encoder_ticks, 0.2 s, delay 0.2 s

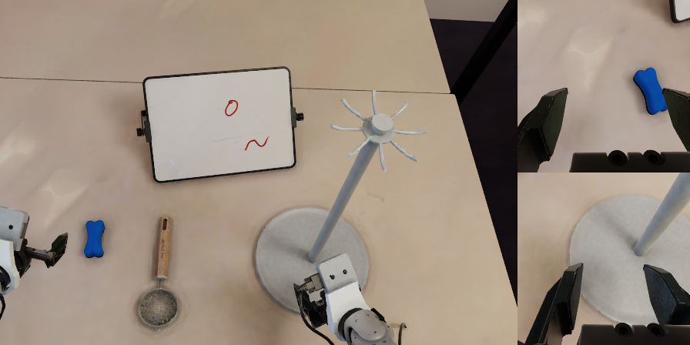R joints -15 -36 -11 -39 37 82 9, 302 -164 91, 73 31 -61, 41 -91 1, 53. L joints -25 63 -8 12 -57 36 -18, 380 279 91, 81 -21 -55, -23 -97 3, 81. Camera 10 22 917, 51 -11 -85, -3 -99 11
1882,1644,1921,1600,2473,2981,2153,53,1769,2767,1962,2184,1400,2455,1848,81

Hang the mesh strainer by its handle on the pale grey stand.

1706,1779,2031,1765,3038,3093,1420,47,1775,2774,1973,2191,1404,2452,1843,82
